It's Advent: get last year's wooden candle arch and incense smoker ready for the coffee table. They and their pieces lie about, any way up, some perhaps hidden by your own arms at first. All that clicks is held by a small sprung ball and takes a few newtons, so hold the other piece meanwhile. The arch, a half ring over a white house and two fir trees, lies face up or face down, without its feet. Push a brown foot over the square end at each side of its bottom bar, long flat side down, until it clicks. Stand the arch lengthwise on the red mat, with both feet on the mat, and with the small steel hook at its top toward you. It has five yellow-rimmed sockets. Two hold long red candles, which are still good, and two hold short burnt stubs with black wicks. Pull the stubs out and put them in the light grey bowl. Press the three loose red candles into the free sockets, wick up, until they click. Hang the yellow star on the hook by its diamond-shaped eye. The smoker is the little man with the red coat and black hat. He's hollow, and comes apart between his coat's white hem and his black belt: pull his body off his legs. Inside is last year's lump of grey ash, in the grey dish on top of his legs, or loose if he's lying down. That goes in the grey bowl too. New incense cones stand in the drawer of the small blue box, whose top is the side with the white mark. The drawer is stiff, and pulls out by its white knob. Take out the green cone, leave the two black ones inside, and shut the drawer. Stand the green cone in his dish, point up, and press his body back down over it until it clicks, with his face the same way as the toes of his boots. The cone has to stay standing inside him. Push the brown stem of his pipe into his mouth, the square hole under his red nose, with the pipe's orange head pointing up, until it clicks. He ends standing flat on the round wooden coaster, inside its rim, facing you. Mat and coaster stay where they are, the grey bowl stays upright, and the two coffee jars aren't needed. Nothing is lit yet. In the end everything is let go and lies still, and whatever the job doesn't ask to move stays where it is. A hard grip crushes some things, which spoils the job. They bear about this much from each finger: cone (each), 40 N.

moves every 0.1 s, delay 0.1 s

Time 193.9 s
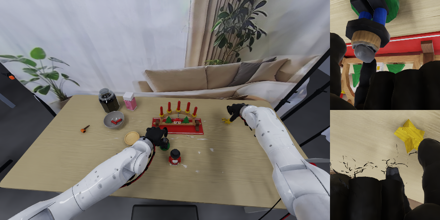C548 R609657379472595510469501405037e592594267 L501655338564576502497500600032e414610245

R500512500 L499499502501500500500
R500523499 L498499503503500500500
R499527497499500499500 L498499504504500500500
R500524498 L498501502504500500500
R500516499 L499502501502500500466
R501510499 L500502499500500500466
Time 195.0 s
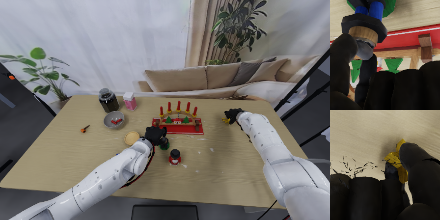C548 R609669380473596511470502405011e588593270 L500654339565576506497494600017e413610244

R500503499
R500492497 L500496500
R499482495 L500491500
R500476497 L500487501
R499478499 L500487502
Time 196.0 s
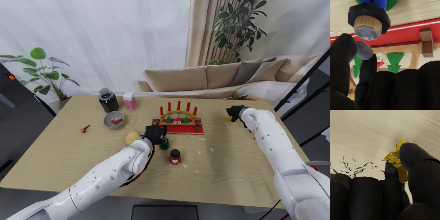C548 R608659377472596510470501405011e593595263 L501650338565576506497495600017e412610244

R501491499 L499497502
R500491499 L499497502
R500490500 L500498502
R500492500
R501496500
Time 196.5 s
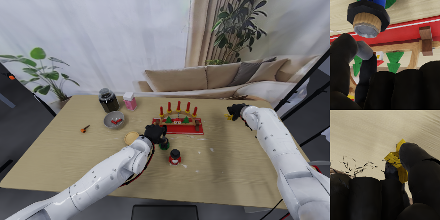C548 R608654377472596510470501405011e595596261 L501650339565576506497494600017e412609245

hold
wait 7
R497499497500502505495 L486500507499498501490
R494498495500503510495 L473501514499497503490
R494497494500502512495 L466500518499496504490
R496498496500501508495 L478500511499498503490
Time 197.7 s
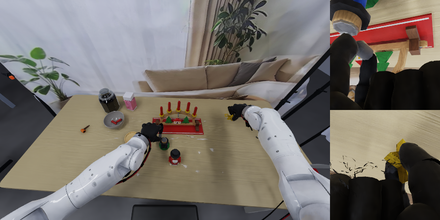C548 R606654375464593511467498405011e595596260 L494650342562578507494495600017e410608245

R497499496500502507495 L478500510499498503490
R494498495499502510495 L473501513499498503490
R493498494499502512495 L466501517499496504490
R495499496500501508495 L478500511500497503490
R494500495500501508495 L478500511500498502490
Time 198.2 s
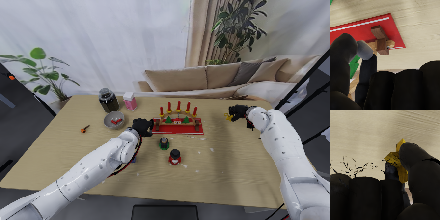C548 R604652373449585512465492407011e595597258 L481650349558581509490497599017e406605247

R491499494500502511495 L472501514499498503490
R490498494499503512495 L464501518499496504490
R493499496499501508495 L478500511499497503490
R491499497500501508495 L479500510499498503490
R488499495500502511495 L473500513499497503490
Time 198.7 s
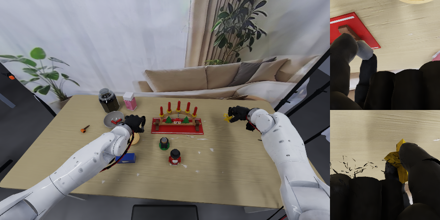C548 R600651371435575513464485408011e595599256 L469650355553584510485498599017e403602248

R485499493500503512495 L465501517499496504490
R491499496500502507495 L478501511499498502490
R488499496500501507495 L478500511499498502490
R483498495500502511495 L472501514499497503490
R479499493499502513495 L465500517499496504490
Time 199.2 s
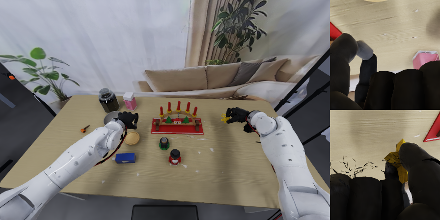C548 R593650368422561516464478409011e593602253 L454651362548587511480499598017e400600251

R487500496499501508495 L478500511499498503490
R486499497500502507495 L478500511499498503490
R481497495500503511495 L472501513499497503490
R476499493499502513495 L465501516499496504490
R486500496500501507495 L477500511499497503490
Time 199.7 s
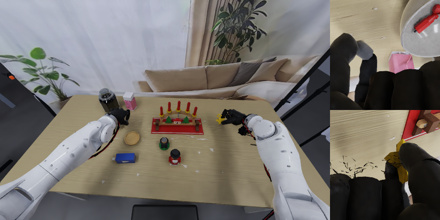C548 R585649365414547518465471411011e589605250 L442651368543590512475499597017e399597253

R485499496500502507495 L478500511499497502490
R481497495500503511495 L473500514499497503490
R476498493500502513495 L467500517498496504490
R485500496500501508495 L479499511499498503490
R483499495499502508495 L479502511500498502490
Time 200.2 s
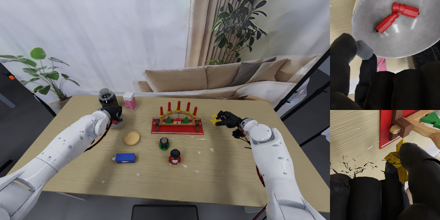C548 R576649363407531521468464412011e584609246 L428651375536592512469500595017e400595258

R477497494499503513495 L474506513499498503490
R476499493500502513495 L472505513499497503490
R474499493500503513495e489507489 L482512510499498502490
R468497492500503515495e486509487 L489522507
R474500493499501511495 L494520503
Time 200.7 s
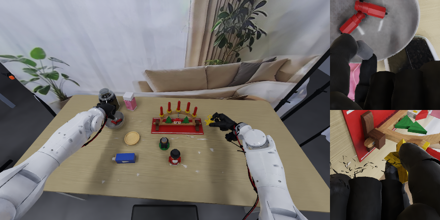C548 R565647360404511526472457414011e579613242 L418655381533594512466500594017e402594262

R474500494499502511495 L497521500
R470497494500503513495 L500525500
R468499493500503512495 L501526498
R469498494500503511495 L500514499
R466497495500503512495 L500504500
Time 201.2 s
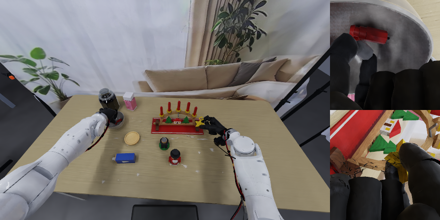C548 R549646356405489530479451416011e569617237 L416667381533594511466500594017e407596265

R463498494499502513495
R477499496499501508495
R477499496500501507495
R470497496500503510495
R461498494500502512495
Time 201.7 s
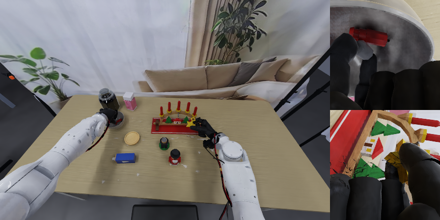C548 R536645354409474534484447417011e561618233 L416667381533594512466500594017e407596265

R474499496500501508495
R476499497500501507495
R474500497500502509495
R471500496499502509495
R477501497499502507495
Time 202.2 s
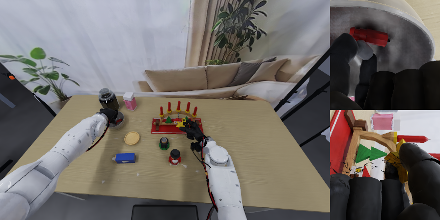C548 R522644352416460536490445417011e551619231 L417667381533594512466500594017e407596265

R486500499500501504495e496500499
R493502505e502500506
R496504509
R497503510500500501495
R498502509
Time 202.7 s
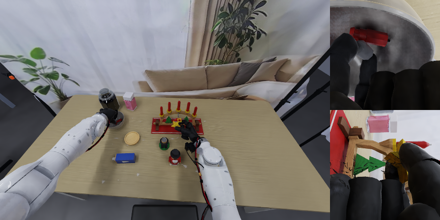C548 R517645354419456538492444418011e549619232 L417667381533594512466500594017e407596265

R498502508
R498501508
R498502508
R498502507
R499501504
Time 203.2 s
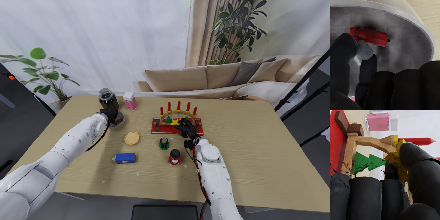C548 R516646358419455538493444418011e549618236 L417667381533594512466500594017e407596265

R499500502
hold
hold
R499502503
R499504506
R500503505
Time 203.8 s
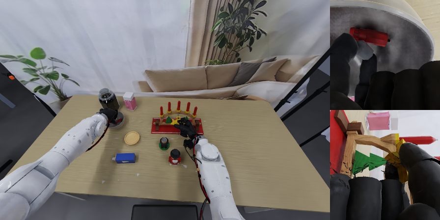C548 R516647359419455538493444418011e549618238 L417667381533594512466500594017e407596265

R500503505
R500503506
R500503506
R501503506
R501503507
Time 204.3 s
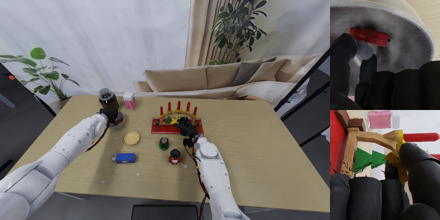C548 R516648362419455538493444418011e549617242 L417667381533594512466500594017e407596265

R501502506
R500503505
R500505505
R500504504
R501502502
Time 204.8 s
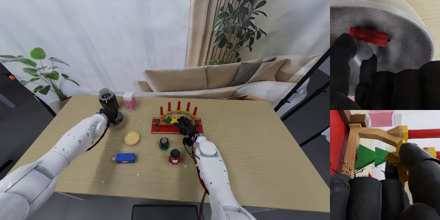C548 R516650364419455538493444418011e550617245 L417667381533594512466500594017e407596265

hold
hold
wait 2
R500500501500501501521 L500500500500500500518
R500500500500501501521 L500500500500500500518
R500500500500500500510 L500500500500500500513
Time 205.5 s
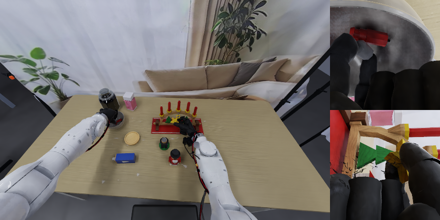C548 R516650364419455538492444418016e550617245 L417667381533594512466500594020e407596265

hold
R506502495 L500485500
R512504490 L500471500
R517506488 L500465498
R517506488 L503468493
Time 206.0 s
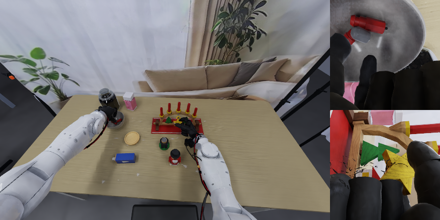C548 R519651362419455538492444418022e551617244 L417660381532594511466500594026e403595263

R517505488 L508479480500503500500
R516505489 L511487471500505500500
R511503493 L508496476500503500500
R509498491 L509499476500503500500
R510493488 L511499470500504500500
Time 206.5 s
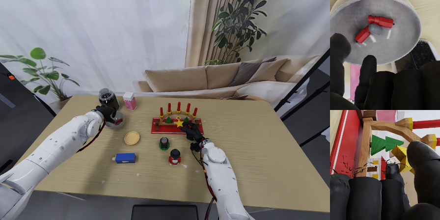C548 R526653357419455538492444418023e554618238 L421652370533594510471500596026e394592253

R512493487 L512500467500504500500
R508489487501499498500 L513500466500504500500
R505485486503499496500 L513500465500505500500
R504484486504499495500 L512500466500505500500
R500488488505497493500 L512501466500504500513
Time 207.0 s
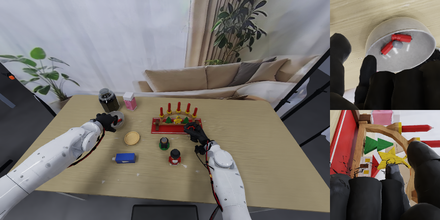C548 R530647350417457536491447416023e556619231 L427652353533594507479500598026e387589242

R496491491506496491500 L513500466500504500513
R494492492506496491500 L513500466500505500507
R493493492507497490500 L513500466500505500514
R493494493508497489500 L513501465499504500513
R492494493507496490500 L513501466499504500506
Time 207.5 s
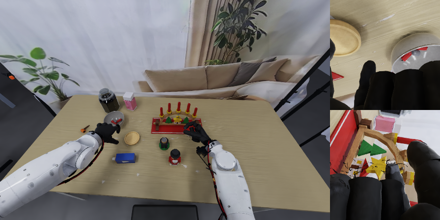C548 R528643346409468527488458410023e558619227 L433652338534594505486499599047e382583234

R492493493507496490500 L513500466500505500500
R492493493507496490500 L513501465500505500500
R493493493507496490500 L513502465499505500500
R491493492509496488500 L511510470499504500500
R489491491511495486500 L509517475499503500500
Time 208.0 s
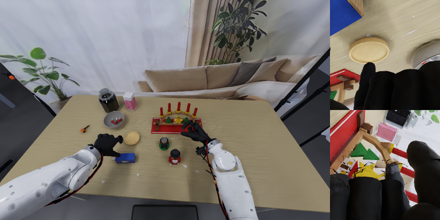C548 R525641343403484518488472405023e561619224 L440653322534594503494499600050e378576228

R488490490511494485500e513498493 L504513485
R489490490511494485500e514498494 L501505494
R488491489511494485500
R488490489511494485500
R488490489511494485500
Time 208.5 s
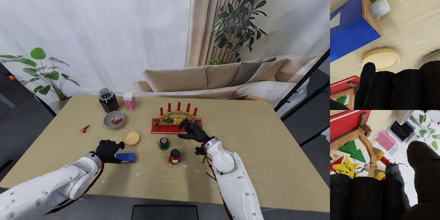C548 R519637338401509507492494400023e565618221 L441656317534594501496500600050e378576227

R488490490511494485500
R488490490511494485508
R488489489511494485508
R488489489511494485515
R487489489511494485513
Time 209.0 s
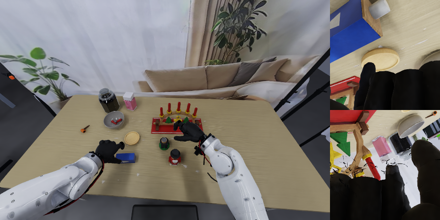C548 R514633333407536502504515401031e569617219 L441656317534594501496500600050e378576227

R487489489511494486516
R487490489510494486512
R488490489510494485515
R488490489511494485511
R487490489511494485505
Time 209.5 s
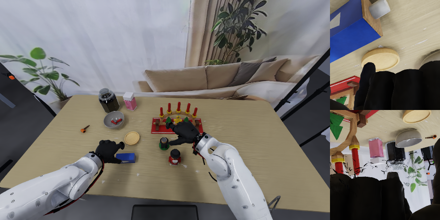C548 R508628328422563503522531408059e574615218 L441656317534594501496500600050e378576227

R487490489511494485500
R487489489511494485500e514496504
R487489489511494485500e514496506
R488490490510494486500
R489491491508495489500
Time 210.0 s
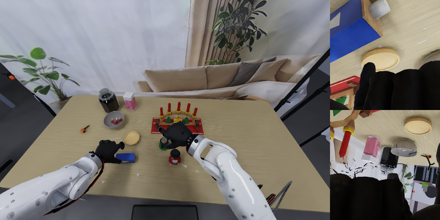C548 R503624324440580510539539417059e579614219 L441656317534594501496500600050e378576227

R492493493506496491500
R495496496503497495500
R495496497503498496500
R495496496505498494500
R494495494505497494500
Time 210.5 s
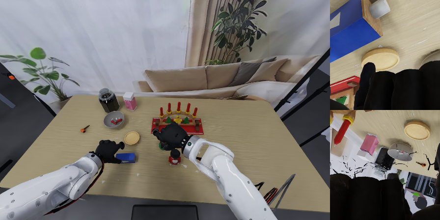C548 R500622321452586515549541423059e581613221 L441656317534594501496500600050e378576227

R494495495505497494500
R495496496504498494500
R497498497502498497500
R498498499
R500499500
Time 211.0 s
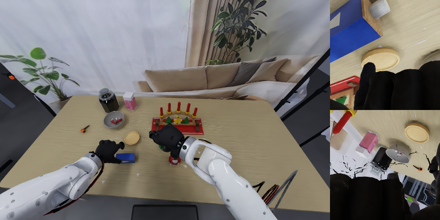C548 R498620320458589518554541427059e582613222 L441656317534594501496500600050e378576227

hold
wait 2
L500511500
L500521501
L500525499
L499521500
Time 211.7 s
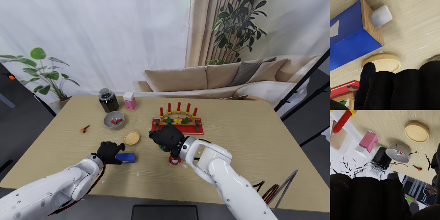C548 R498620320458589518555541427059e582613222 L441661317534594502496500600050e379579227

L500515500
L500510500
L501505500500500500460
L501503500500500500460
L501502500500500500472
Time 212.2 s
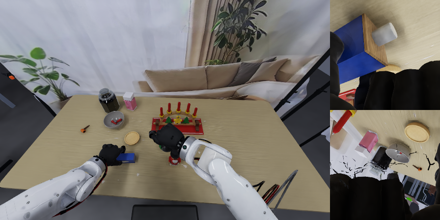C548 R498620320458589518555541427059e582613222 L441667317534594502496500600034e381583226

L500502500500500500472
L500502500500500500472
L500502500
L500491499
L500479499
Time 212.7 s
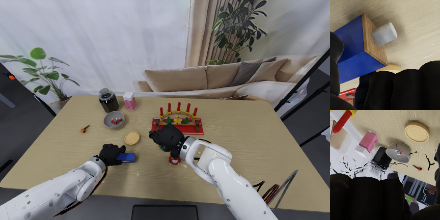C548 R498620320458589518555541427059e582613222 L441666317534594502496499600034e381583226

L501470501
L501469501
L501482501
L501493501
hold
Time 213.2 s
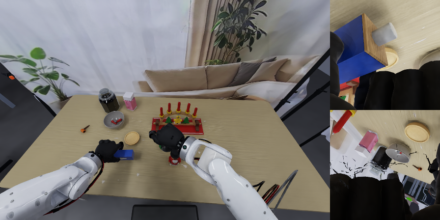C548 R498620320458589518555541427059e582613222 L441656317534594502496499600034e378576227

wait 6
R486507500 L501499500495499498490
R473515500 L503499499491498496490
R466519498 L504496502491497495490
R478512499 L503496503495498497490
R478512499 L503496503495499496490
